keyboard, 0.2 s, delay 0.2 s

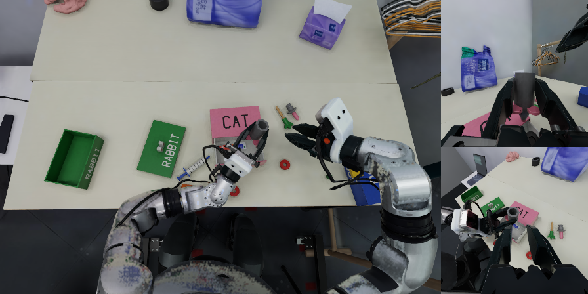R 170 473 167, -64 61 47, 70 21 69, 24. L 108 525 191, 54 -29 79, 84 9 -54, 30. Camera 691, 3 96 27, 100 -3 0

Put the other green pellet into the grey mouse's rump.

R> d11 f12 s4 k2 l3 x1 L> x30
